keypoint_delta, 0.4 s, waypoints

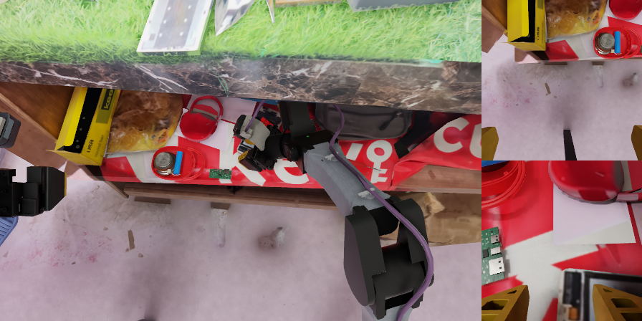R 13 722 315, -69 69 23, 35 3 94, 42. L -328 454 149, 6 89 45, 100 -3 -8, 93. Camera 760, 0 93 37, 100 0 0

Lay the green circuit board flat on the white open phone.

R476486474498495464476492479 L500500500
